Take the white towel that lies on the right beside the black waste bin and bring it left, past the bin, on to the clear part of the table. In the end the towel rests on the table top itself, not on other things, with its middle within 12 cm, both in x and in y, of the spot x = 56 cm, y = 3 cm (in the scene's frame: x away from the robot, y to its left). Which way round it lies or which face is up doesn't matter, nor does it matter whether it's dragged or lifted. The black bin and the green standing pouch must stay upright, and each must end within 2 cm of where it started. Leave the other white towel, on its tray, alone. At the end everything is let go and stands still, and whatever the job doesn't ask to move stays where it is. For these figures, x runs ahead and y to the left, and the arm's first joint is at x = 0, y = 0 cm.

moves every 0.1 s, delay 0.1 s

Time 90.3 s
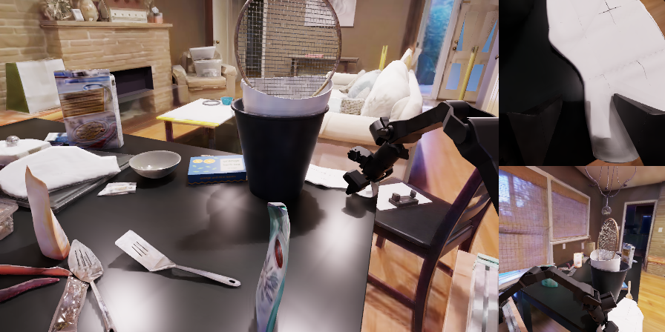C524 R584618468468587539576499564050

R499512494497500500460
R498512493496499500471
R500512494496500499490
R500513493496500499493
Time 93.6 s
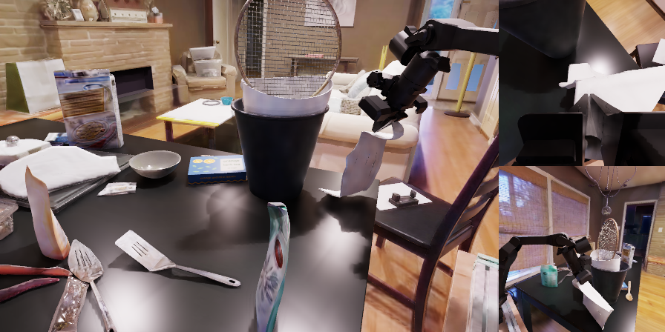C524 R574557433476589539586501551002

R459483454500507500499
R457490454500505500499
R455495455
R453501456
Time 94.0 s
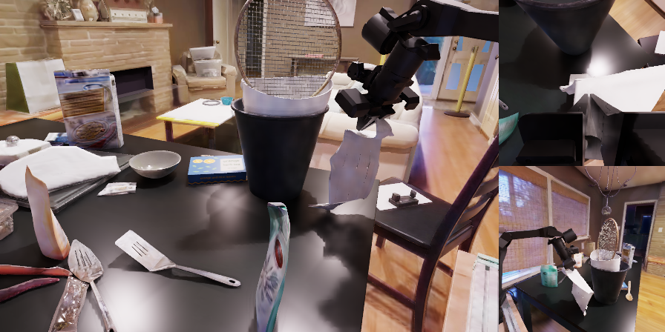C524 R557553414479589540589500546002

R451503458
R449505461500498500499
R447506464500497500499
R444510470500497500499
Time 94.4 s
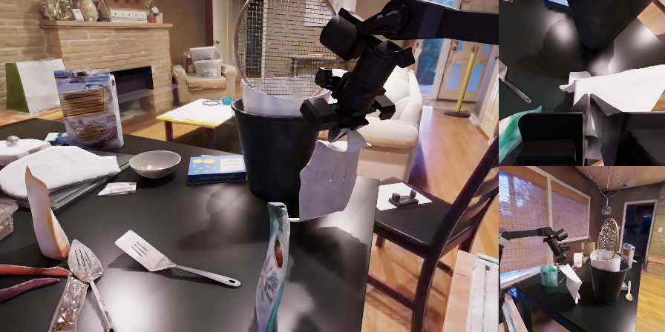C524 R537555397479589540587499548002

R442511475501497500499
R440516484501497501499
R439519492
R442526500502498502499
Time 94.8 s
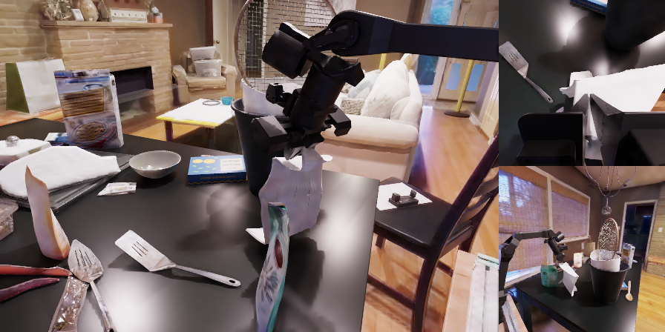C524 R513562390477589540585498552002

R444532504503497502499
R449538509503497501499
R453540512503497501499
R462539512502497502499
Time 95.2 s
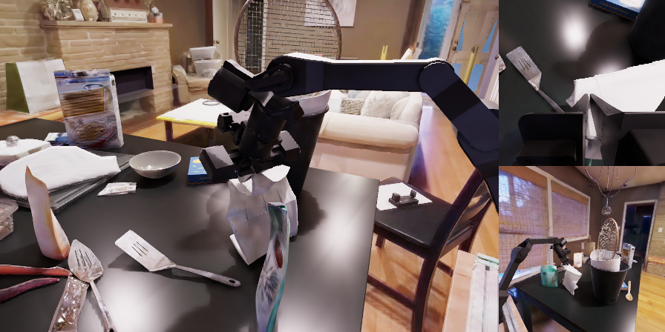C524 R493577392475587542583498555001

R468538512502497502499
R475539512501497501499
R477541510501497501499
R481543510501497501499
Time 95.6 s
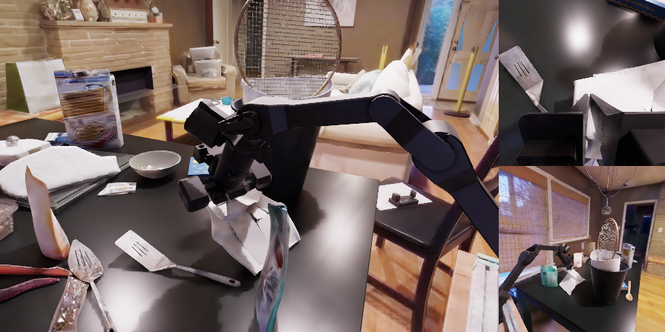C524 R482593397471586543581498559001

R483544511502497501499
R487538509501497500499
R490532507500497500499
R494517503
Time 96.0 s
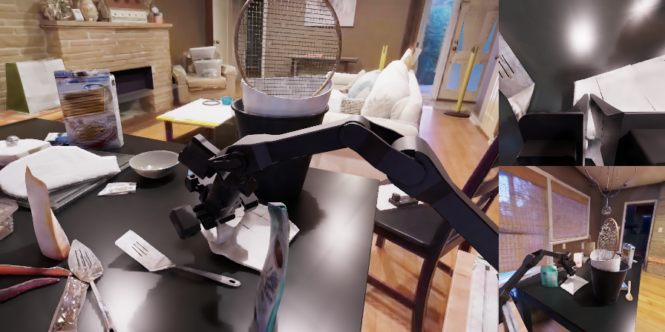C524 R477609400469585542578498562001

R498505502
hold
hold
hold
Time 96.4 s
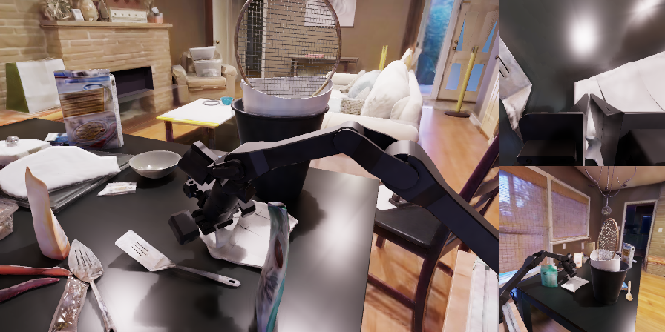C524 R476610400468585542578498563001

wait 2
R500500500500500500528
R500501500501501500528
R500500500500500500521
hold
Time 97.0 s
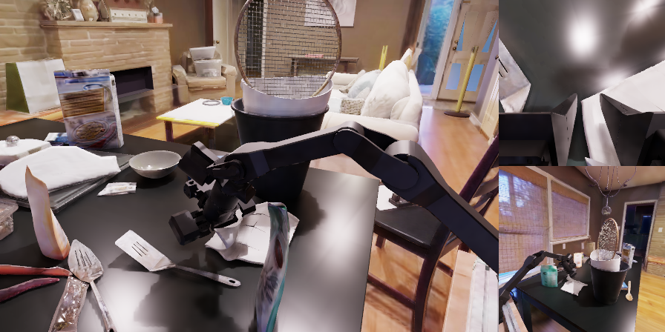C524 R477610400468585543578498562030

hold
hold
hold
hold
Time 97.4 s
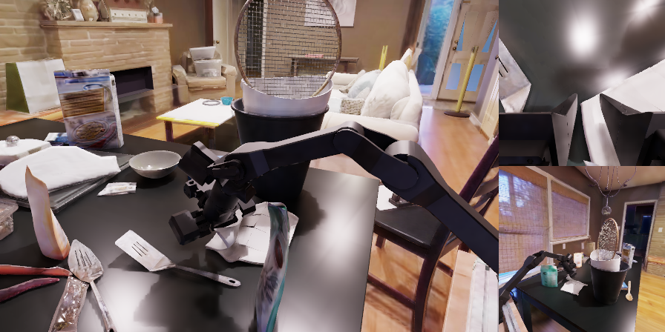C524 R477610400468585542578498563028

R501488498500500500527
R502477496500500500527
R506462495500500500528
R511454495501499500511
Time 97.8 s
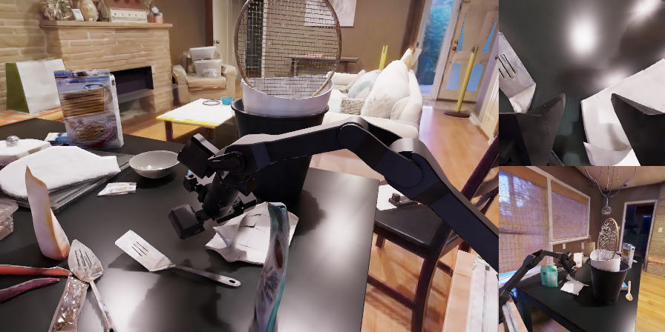C524 R477602399468585542578498563062

R524452499500496500514
R532454504499493500505
R539461507498489499511
R541465508499486498506
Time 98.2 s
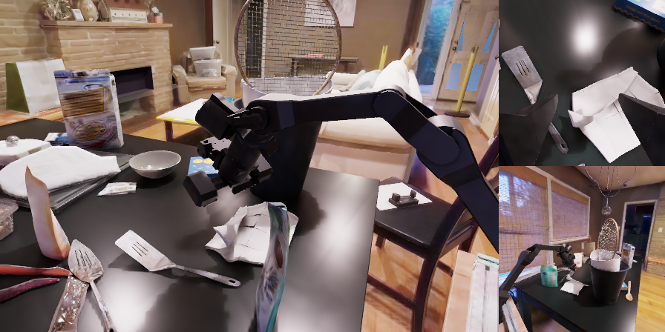C524 R489584400465586538572499569079

R533475507499488499507
R525483505499491499500
R512493502499495500500
R504498500
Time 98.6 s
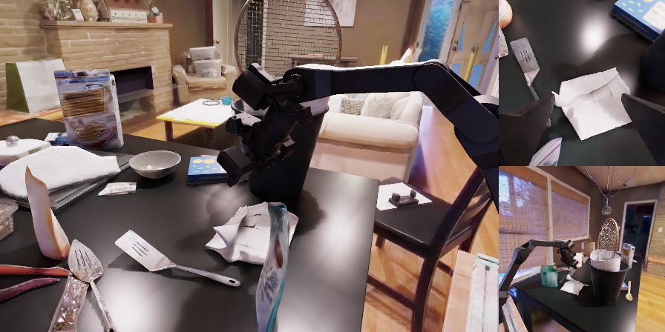C524 R499576403461586532562499578085

R499499499
hold
hold
hold
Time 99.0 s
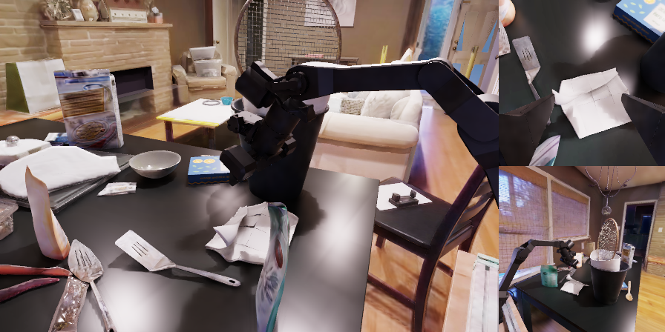C524 R499576403461586531562500579085

hold
hold
hold
hold
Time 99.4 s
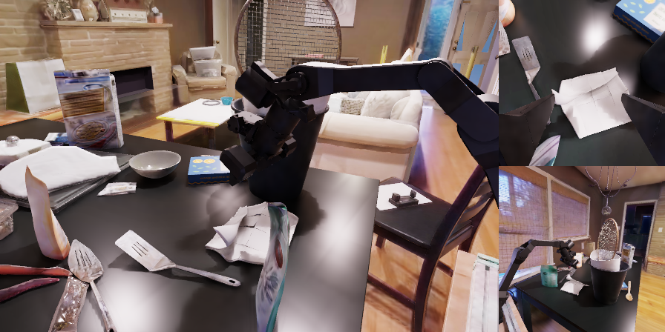C524 R499576403461586531562500579085

hold
hold
hold
hold
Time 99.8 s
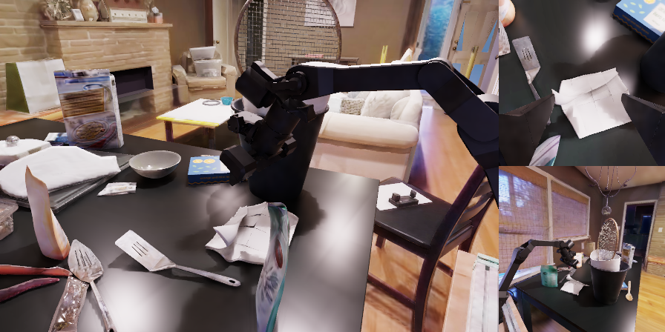C524 R499576403461586531562500579085

hold
hold
hold
hold
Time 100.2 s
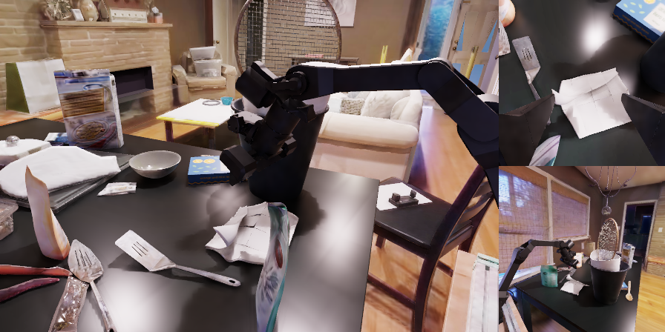C524 R499576403461586531562500579085

done
